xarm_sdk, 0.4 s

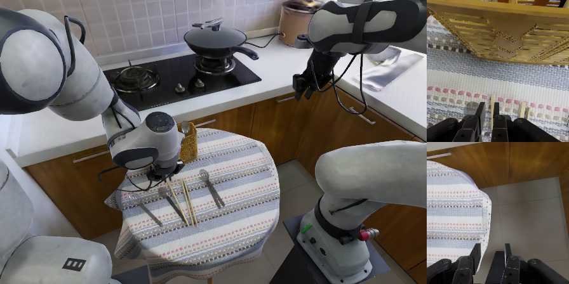R 349 -398 304, 15 8 -99, 1 -100 -8, 35. L 343 99 48, 22 3 -97, 17 -99 0, 15. Camera -197 92 791, 65 -21 -73, -30 -95 0
right.set_servo_cartesian([348.9, -397.9, 304.1, -175.6, -8.7, 0.0])
right.set_gripper_position(338)
left.set_servo_cartesian([343.1, 99.4, 47.9, 179.8, -12.9, 9.8])
left.set_gripper_position(141)

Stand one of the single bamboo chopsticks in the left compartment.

right.set_servo_cartesian([348.7, -398.1, 304.1, -175.6, -8.6, 0.1])
right.set_gripper_position(335)
left.set_servo_cartesian([346.4, 96.6, 26.4, 179.8, -13.0, 10.0])
left.set_gripper_position(144)
